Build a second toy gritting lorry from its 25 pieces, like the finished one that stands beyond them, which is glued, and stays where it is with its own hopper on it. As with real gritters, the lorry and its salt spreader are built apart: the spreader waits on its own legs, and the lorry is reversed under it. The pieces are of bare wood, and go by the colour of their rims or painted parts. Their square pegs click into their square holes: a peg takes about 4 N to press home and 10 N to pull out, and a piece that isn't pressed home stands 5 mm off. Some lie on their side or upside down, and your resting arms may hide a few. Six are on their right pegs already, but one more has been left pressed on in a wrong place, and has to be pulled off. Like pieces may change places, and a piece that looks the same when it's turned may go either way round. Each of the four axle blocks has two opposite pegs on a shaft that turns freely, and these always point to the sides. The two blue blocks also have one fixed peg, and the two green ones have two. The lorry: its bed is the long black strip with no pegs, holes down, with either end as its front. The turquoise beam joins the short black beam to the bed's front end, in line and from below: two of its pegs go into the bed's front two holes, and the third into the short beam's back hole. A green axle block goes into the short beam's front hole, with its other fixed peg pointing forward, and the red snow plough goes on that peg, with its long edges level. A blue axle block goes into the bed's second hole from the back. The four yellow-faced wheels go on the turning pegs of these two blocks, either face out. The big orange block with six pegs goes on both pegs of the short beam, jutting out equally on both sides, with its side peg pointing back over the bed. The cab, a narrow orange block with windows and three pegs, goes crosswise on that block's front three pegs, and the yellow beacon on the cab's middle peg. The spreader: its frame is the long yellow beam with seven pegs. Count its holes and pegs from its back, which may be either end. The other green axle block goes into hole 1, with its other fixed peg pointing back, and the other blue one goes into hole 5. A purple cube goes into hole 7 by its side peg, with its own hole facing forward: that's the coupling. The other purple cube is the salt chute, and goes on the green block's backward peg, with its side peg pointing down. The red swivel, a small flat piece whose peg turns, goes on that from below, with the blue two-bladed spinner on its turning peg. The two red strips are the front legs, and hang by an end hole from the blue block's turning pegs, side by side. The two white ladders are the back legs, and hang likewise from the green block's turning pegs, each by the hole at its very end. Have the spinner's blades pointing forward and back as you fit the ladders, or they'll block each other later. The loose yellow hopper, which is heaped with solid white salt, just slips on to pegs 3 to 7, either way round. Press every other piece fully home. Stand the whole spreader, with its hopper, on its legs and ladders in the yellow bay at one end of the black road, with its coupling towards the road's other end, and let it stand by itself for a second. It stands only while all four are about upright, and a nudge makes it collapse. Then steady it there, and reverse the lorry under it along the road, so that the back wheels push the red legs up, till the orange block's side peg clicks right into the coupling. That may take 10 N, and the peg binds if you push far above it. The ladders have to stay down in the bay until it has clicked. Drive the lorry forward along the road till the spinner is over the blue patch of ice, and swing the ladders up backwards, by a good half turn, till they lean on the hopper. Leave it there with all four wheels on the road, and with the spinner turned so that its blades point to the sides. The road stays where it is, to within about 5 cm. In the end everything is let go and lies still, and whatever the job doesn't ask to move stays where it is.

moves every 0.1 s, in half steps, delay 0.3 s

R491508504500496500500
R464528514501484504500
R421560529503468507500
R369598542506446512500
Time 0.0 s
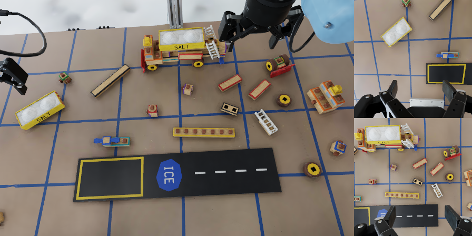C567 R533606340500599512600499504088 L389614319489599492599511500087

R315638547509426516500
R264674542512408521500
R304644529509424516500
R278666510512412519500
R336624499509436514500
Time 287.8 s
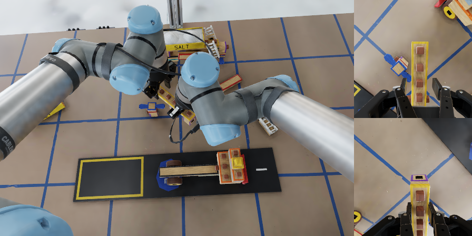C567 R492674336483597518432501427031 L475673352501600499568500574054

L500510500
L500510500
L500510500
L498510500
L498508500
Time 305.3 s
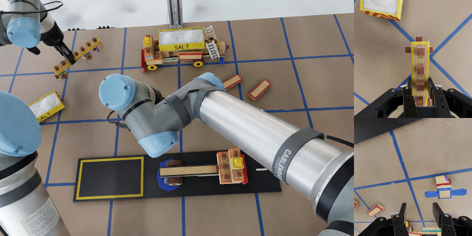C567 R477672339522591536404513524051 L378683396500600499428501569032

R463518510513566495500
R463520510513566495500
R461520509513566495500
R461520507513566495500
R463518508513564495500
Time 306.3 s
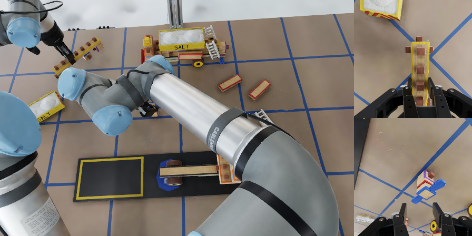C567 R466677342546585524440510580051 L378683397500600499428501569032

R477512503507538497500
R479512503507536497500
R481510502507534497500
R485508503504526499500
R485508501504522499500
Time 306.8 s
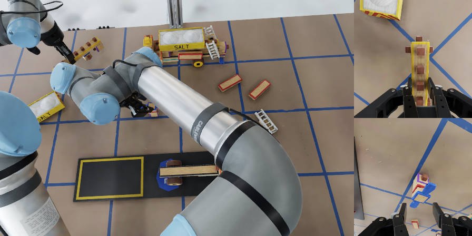C567 R463679343552583517459507591051 L378683396500600499428501569032

R487508501504520499500
R487508501502520499500
R487508501502520499500
R487506501502518499500
R489506502502518499500
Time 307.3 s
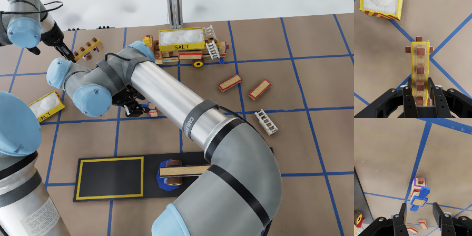C567 R460680343555583512471505596051 L378683396500600499428501569032

R491506502502516499500
R493504503502512499500
R494504501502512499500
R494504501502510499500
R494504501502512499500
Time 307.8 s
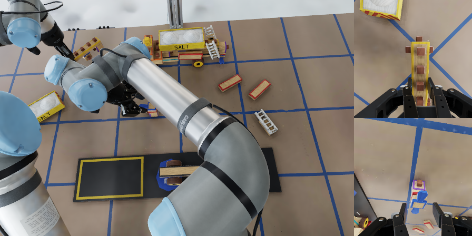C567 R458681343557582508482503598051 L378683396500600499428501569032

R493506503502512499500
R493506503502512499500
R493506503502512500500
R493506503502512500500
R494504501502512500500
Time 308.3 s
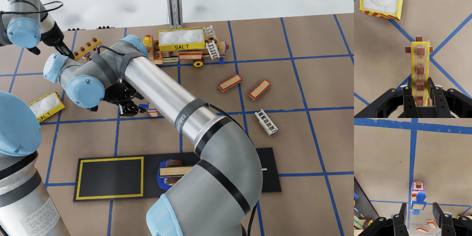C567 R457681344557582506488502599051 L378683396500600499428501569032

R494504501502512499500
R494504501502510499500
R496504501500508498500
R498504501
hold
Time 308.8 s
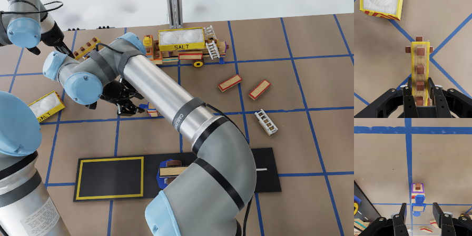C567 R456682344558582503494501600051 L378683396500600499428501569032

hold
hold
hold
hold
hold
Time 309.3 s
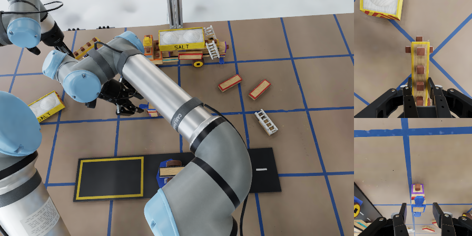C567 R456682344558581502496501600051 L378683396500600499428501569032

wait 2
R500502498
R502504499
R506510499
R508512500
R514516501
R516522500501498502500
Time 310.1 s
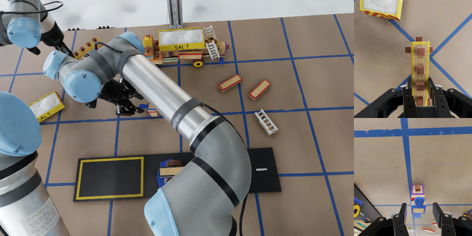C567 R456683344559581501497501600051 L378683396500600499428501569032

R515518499
R515520499
R515520499
R514518501
R514518501
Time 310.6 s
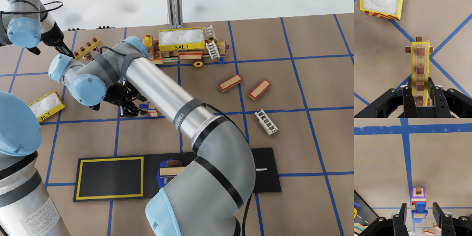C567 R458687344558581502496501600051 L378683396500600499428501569032

R514518501
R512516501
R510512500
R510510502
R508510502
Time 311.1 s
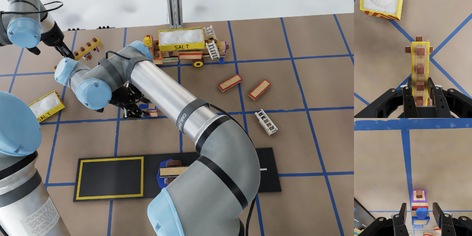C567 R460690344558582502496501600051 L378683396500600499428501569032

R508510502
R508510502
R506506501
R506506501
R506504501
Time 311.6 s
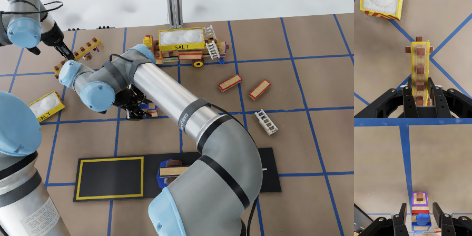C567 R461693344558582502496501600051 L378683396500600499428501569032

R506504501
R506504501
R506502501
R504502501
R504502501
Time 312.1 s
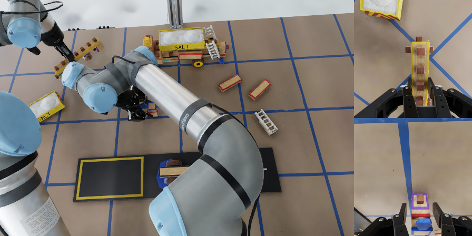C567 R462694344558582502496501600051 L378683396500600499428501569032

R504502501
R504502501
R504502501
R503502503
R503502503
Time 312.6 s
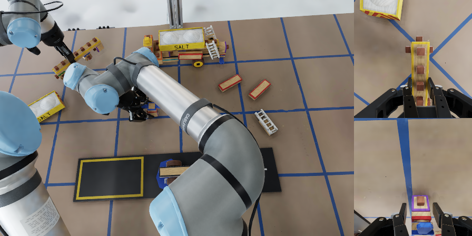C567 R463696344558582502496501600051 L378683396500600499428501569032

R503500503
R504500501
R504500501
R502500500502500500460
R502498500502500500460
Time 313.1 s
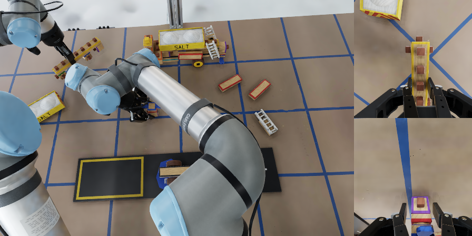C567 R464697344558582502496501600051 L378683396500600499428501569032

R501496502502500500460
R500496502
R500494502500500500461
R500494502500500500468
R500496500500500500469
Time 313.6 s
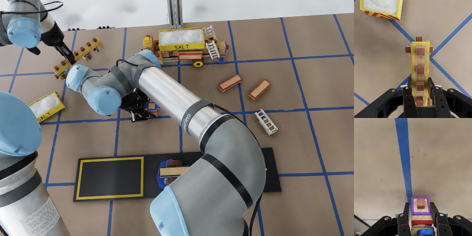C567 R464698344558582502496500600036 L378683396500600499428501569032

R500496502500500500468
hold
hold
hold
hold
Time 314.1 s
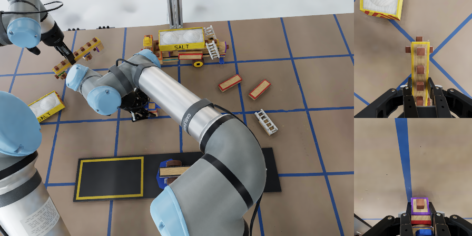C567 R464697344558582502496500600032 L378683396500600499428501569032

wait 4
R500500498
R500498498
R500492498
R500486498
R500478498
R500468500
R500462502
R498458501
R498460501
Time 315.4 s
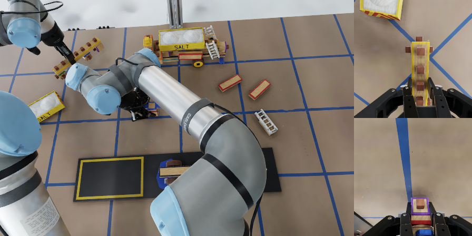C567 R464696344558581502496500600032 L378683396500600499428501569032

R498462500
R498470500
R498476500
R498482500
R498486500
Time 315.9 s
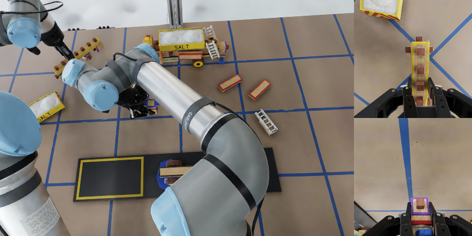C567 R464691344558581502496500600032 L378683396500600499428501569032

R498490500
R498492500
R498494500
R498496500
hold
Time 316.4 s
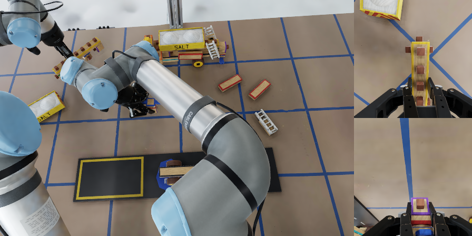C567 R464689344558581502496500600032 L378683396500600499428501569032

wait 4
R503500503500502502490
R509490504500508510490
R518476510501516521490
R529458515503526533490
R541438520503536548490
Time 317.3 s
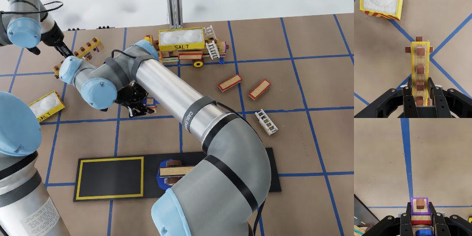C567 R464688344558582502496500600032 L378683396500600499428501569032

R548416521506544561490
R556394525510550574490
R562372525513552585490
R565348519517552594490
R571326512522552602490
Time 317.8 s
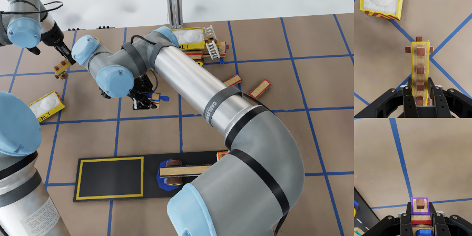C567 R468681346541591496511499599032 L378683396500600499428501569032

R574306501527548607490
R577292485532542608490
R580280465537536607490
R581278441542528604490
R581282418545522599490
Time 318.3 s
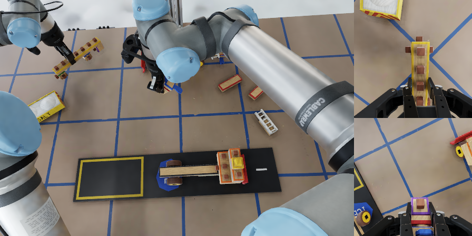C567 R477661349497600499535502594032 L378683396500600499428501569032

R577294397549516591490
R571312381549510581490
R561336368549504571490
R552362366546500560490
R540390374540498548490
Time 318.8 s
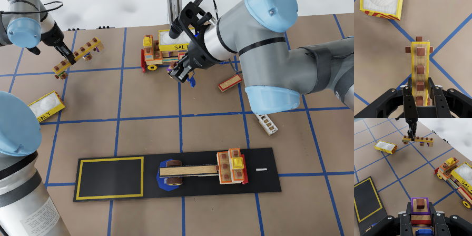C567 R489627342447582523548507587032 L378683396500600499428501569032

R530420390535496537490
R519446416525498526490
R513468445517498516490
R507484469508498508490
R504494484505500505490
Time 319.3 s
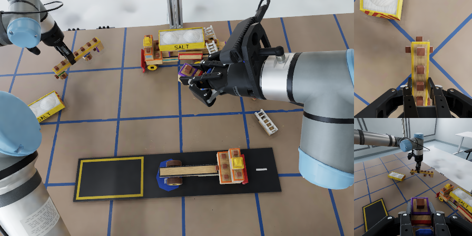C567 R497604324425552540548502588032 L378683396500600499428501569032

R502500492
R501502496
hold
hold
hold
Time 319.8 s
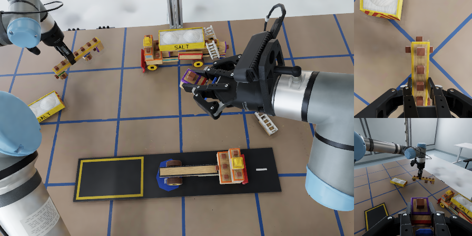C567 R498600317421544543547499588032 L378683396500600499428501569032

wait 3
L508500494499498498490
L530502476494492490490
L563506449484482480490
L604504413474470471490
L646500376460456460490
